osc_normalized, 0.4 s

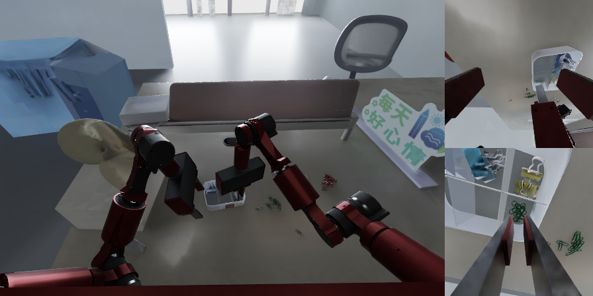R 522 -63 50, -1 0 -100, 43 -91 0, 12. L 448 72 127, 0 -34 -94, 100 1 0, 92. Base. Head 0 45. Camera 92 -5 717, 71 0 -71, -1 -100 -1

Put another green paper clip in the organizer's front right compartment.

[0.011, 0.003, 0.136, 0.005, -0.006, 0.001, 0.57, 0.000, 0.000, 0.000, 0.000, 0.000, 0.000, -0.98, 0.000, 0.000, 0.000, 0.000, 0.000]
